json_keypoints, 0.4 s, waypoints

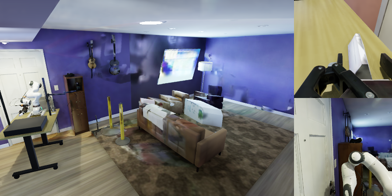R -288 12 -221, -24 -90 -37, -97 25 0, 66. Camera 1018 -3515 1035, 35 89 -31, 93 -36 0
{"arm": {"points": [-259.6, 120.4, -177.0, -246.1, 1.5, -221.0, -329.5, 23.4, -221.2]}}

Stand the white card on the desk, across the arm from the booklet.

{"arm": {"points": [-247.9, 151.6, -124.7, -235.5, 33.5, -171.1, -318.3, 56.1, -171.3]}}
